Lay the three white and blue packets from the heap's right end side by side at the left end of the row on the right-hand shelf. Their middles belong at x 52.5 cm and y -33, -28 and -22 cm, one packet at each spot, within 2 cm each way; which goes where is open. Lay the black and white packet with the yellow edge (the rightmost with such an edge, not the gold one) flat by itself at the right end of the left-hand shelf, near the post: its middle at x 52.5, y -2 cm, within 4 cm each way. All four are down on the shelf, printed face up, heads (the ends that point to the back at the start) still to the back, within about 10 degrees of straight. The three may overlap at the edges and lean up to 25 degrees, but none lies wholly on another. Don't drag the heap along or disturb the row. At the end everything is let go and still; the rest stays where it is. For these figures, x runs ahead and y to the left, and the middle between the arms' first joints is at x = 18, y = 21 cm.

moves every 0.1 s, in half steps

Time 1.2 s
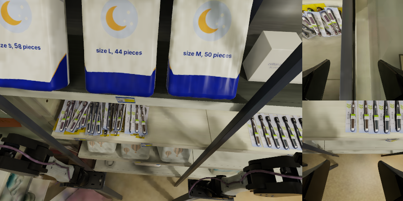C556 R649674296506556582600498494087 L353676317505587549400502507087

R478506495489494490471
R457510490479486479471
R431516485471482472483
R418510483469478464500
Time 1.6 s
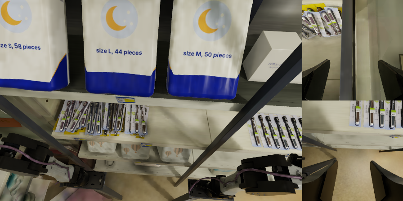C556 R642677294506563577600492499058 L353676317505587549400502507087

R425508486472480468500
R427516486474480470500
R429522487475480473500
R421528487473480474500
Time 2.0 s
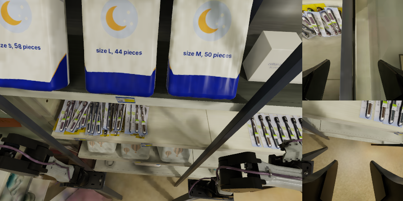C556 R629680293508571570598480509058 L353676317505587549400502507087

R443516490479484479500
R443516492479482477500
R436522494479482479500
R420532495477480479500
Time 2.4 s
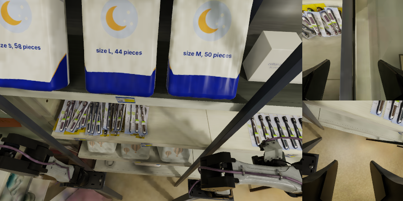C556 R620682292510576564595473517058 L353676317505587549400502507087

R440520496482484482500
R440520498482480483500
R431526501482476485500
R421534502481474487500
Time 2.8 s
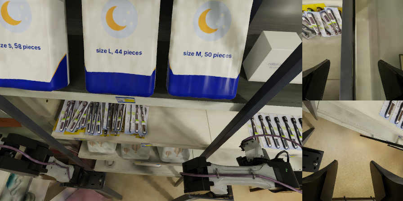C556 R609686293513581558588463531058 L353676317505587549400502507087

R414526509481468487500
R411522514483462492500
R432518511488470498500
R438514510492478511500
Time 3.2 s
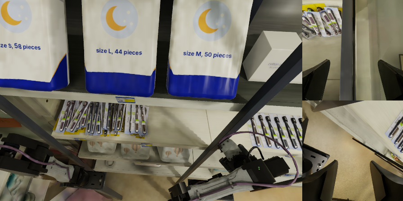C556 R596688297507583555574459553058 L353676317505587549400502507087

R440508514494482517500
R420504526497474526500
R416500527500478530500
R450498514501498522500
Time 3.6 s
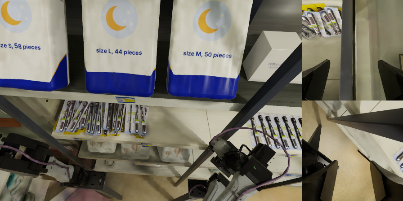C556 R583689302484584552566470569058 L353676317505587549400502507087

R450496514503504523500
R441494518507502525500
R447494517507498521500
R445494517509502525500
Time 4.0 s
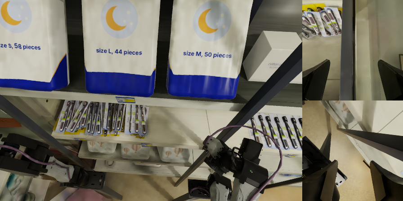C556 R574690303471582550563477574058 L353676317505587549400502507087

R441494522510504528500
R449494521511500524500
R445490531511504526500
R444488543508510529500
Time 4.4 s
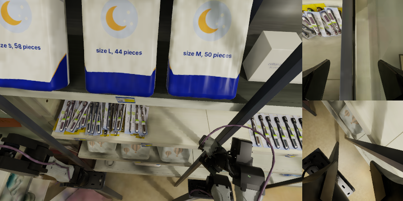C556 R564691304457577548562486578058 L353676317505587549400502507087

R451488538511504524500
R453486550507514521500
R451484566508520519500
R439486567506514519500
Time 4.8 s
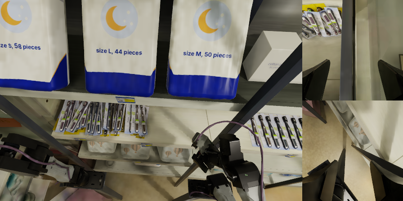C556 R554692307448573544559494581058 L353676317505587549400502507087

R438490574502522518500
R437488582504530517500
R428488587504532517500
R442484575508530515500
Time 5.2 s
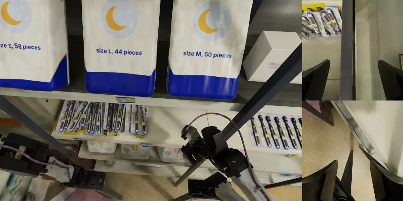C556 R545694312447574541562502578058 L353676317505587549400502507087

R441484577508536515500
R433482578510538513500
R421486580508538513500
R436480574510536513500
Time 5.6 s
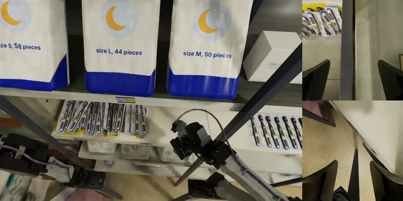C556 R535700319453578541572506570058 L353676317505587549400502507087

R433466580514540516500
R424454585520542519500
R408456589518544518500
R425462577518538517500
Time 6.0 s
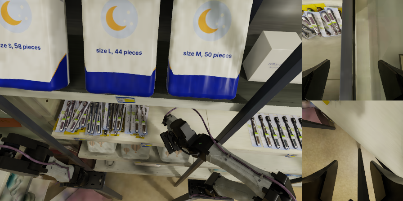C556 R527702324460580545580507560058 L353676317505587549400502507087

R427464579518540517500
R425464581518542517500
R412466587516544516500
R425466575516536514500
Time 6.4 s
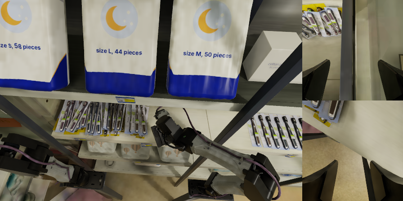C556 R516704333468580551589506545058 L353676317505587549400502507087

R429468575518538517500
R427470577518540515500
R418474586516542514500
R430474573516534514500
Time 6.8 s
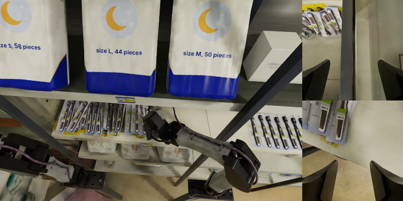C556 R506705341476579556595507532058 L353676317505587549400502507087

R436476572516534514500
R436478574516534514500
R426480583516534514500
R441484567515528512500
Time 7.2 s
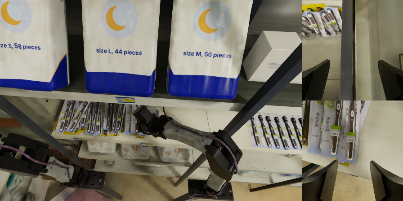C556 R496706350480577561598510519058 L353676317505587549400502507087

R454484560515524510500
R460484555515522508500
R460484555513520508500
R467486550513518506500
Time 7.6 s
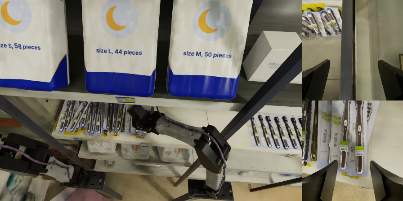C556 R490706356483575564598512512058 L353676317505587549400502507087

R474486543511516506500
R481486538510514503500
R487488535510512503500
R493488535510510501500
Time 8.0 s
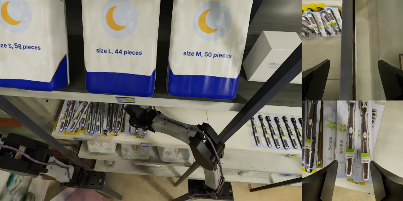C556 R487707359483574565599514510058 L353676317505587549400502507087

R495490536508510501500
R495490538510508501500
R497488538510508501500
R501488534510508501500
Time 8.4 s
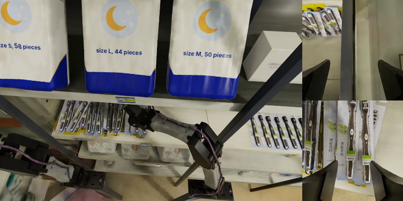C556 R487708360484574565599513509058 L353676317505587549400502507087

R499486534510508501500
R498484532510508503500
R498482532510508503500
R498482530510508503500
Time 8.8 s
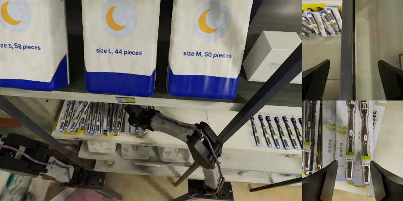C556 R487708360484574565599513509058 L353676317505587549400502507087

R498482530510508503500
R499484526510506501500
R500490518508504501500
R498494512
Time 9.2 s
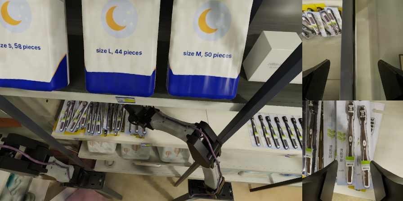C556 R487707363486572568599513507058 L353676317505587549400502507087

R497496508
R496498503
hold
hold
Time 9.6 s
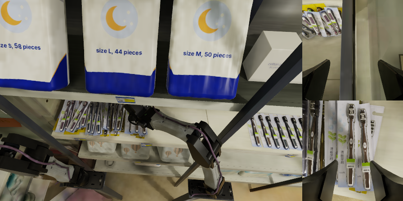C556 R486706364486571569599514506058 L353677317505587549400502507087

hold
hold
hold
R496512514500500500467
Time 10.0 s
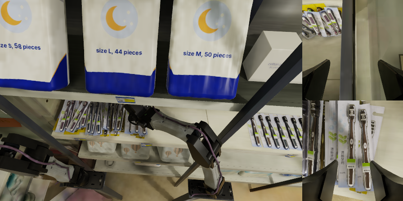C556 R486706364485571569599514506052 L353677317505587549400502507087

R492524529502500500467
R491534537504500501480
R491532537
R490522531506498501500
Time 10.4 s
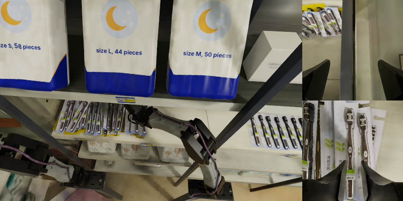C556 R486712368487571570599513505026 L353677317505587549400502507087

R489510525506498501500
R490508517
R490508511
R495510507
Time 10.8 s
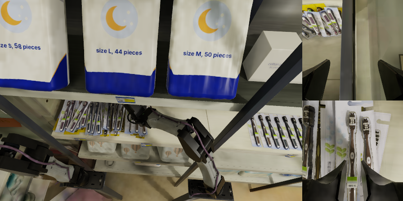C556 R484715371486569571599514505026 L353677317505587549400502507087

R497508506
R497510504
R500514502
R500514500
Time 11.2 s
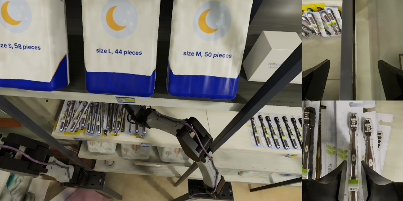C556 R483716372486569571599515505026 L353677317505587549400502507087

R500514498
R500514498
R503514496
R503512496
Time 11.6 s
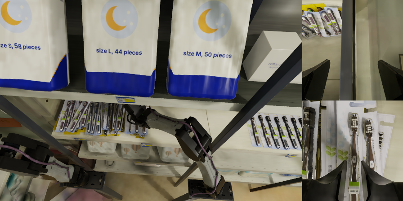C556 R483717372486568572599515505026 L353677317505587549400502507087

R503510494
R503508494
R503510494
R505510495
R505510495
R505510495
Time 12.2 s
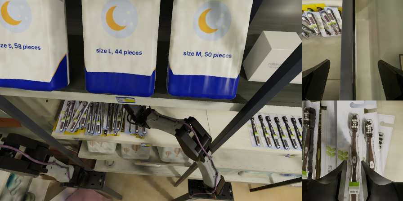C556 R483717372486568572599515506026 L353677317505587549400502507087

R503508494
R503508494
R501504496
R501502496
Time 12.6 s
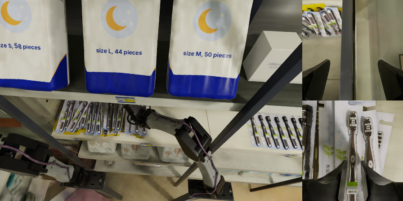C556 R483718372486569571599514506026 L353677317505587549400502507087

R500500498
hold
R500500500500500500481
R500500500500500500481
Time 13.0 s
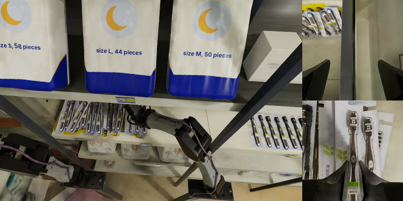C556 R484718372486569571599514506017 L353677317505587549400502507087

R500498500500500500490
R500498500500500500490
R500490500500500500490
R500482500
R500464500
R500448500
R501430492
R502412486
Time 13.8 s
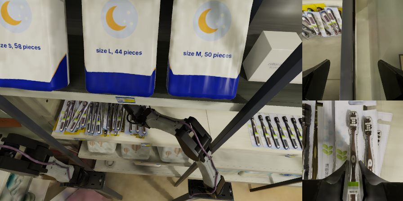C556 R484717371488570570599512506017 L353677317505587549400502507087

R502416488
R497418492503500506490
R492422497507500509490
R490430499507500509490
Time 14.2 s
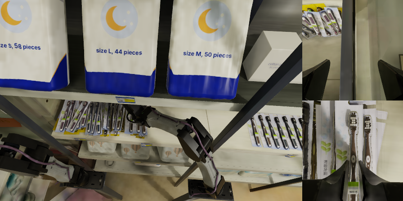C556 R486715370489572569599510506017 L353677317505587549400502507087

R490432499507500511490
R490432501507500511490
R488438502507500511490
R490456503505500509490
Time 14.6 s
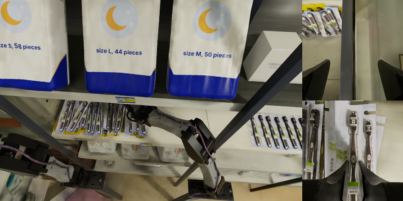C556 R484707370486569571599513506017 L353677317505587549400502507087

R496486499
R501510496
R503516496
R500514498
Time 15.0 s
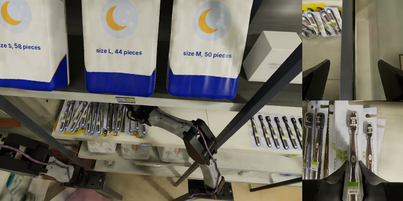C556 R484705370486568572599514506017 L353677317505587549400502507087

R500512500
R500512500
R500512500
R500512500
R500512500
R500512500
R500512500
R500510500
R500510500
R500510500
R500510500
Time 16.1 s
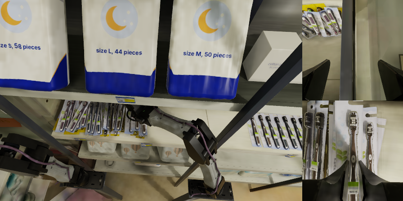C556 R484706370486569571599514506017 L353677317505587549400502507087

R500508500
R500504500
hold
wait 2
R513498476499488490490
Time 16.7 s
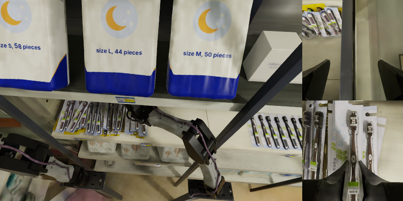C556 R484706370486569571599514506017 L353677317505587549400502507087

R531494452497476479490
R547486434495468473490
R552456426499462478490
R550434430502462482490
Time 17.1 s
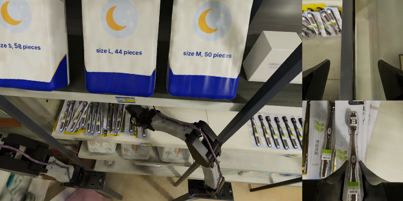C556 R492710361487575565598502518017 L353677317505587549400502507087

R554436430504464482490
R558450431503464480490
R564464426499464478490
R552470442498472482490
